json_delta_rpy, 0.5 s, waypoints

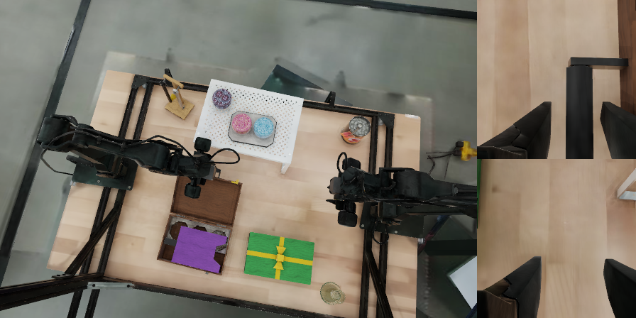R -1 -244 218, 0 46 -89, 100 0 0, 33. L 40 125 116, 24 -49 -84, -95 7 -31, 26. Camera -198 -5 1147, 27 4 -96, 16 -99 0

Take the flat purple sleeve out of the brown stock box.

{"right": {"position": {"x": 0.0, "y": 0.1, "z": 0.2}}, "left": {"position": {"x": -52.8, "y": 30.7, "z": 28.6}, "rotation": {"roll": 2.2, "pitch": 3.1, "yaw": 0.4}, "grip": 0.52}}
